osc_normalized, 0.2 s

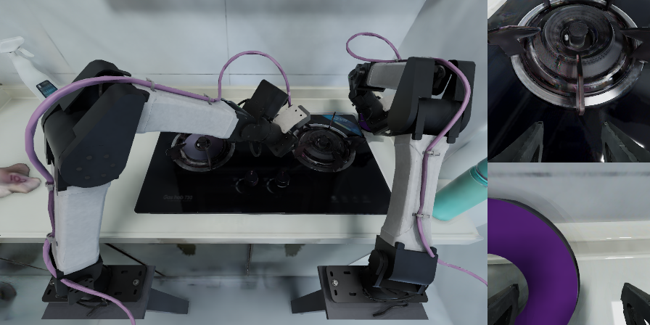R 465 -494 48, -3 -75 -66, -100 2 3, 75. L 353 -150 90, 35 -65 -67, -88 -48 1, 40. Camera -63 -15 544, 60 0 -80, 0 -100 0

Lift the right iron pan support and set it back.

[0.001, 0.026, 0.024, 0.000, 0.000, 0.000, -0.70, 0.000, 0.000, 0.000, 0.000, 0.000, 0.000, 0.11]
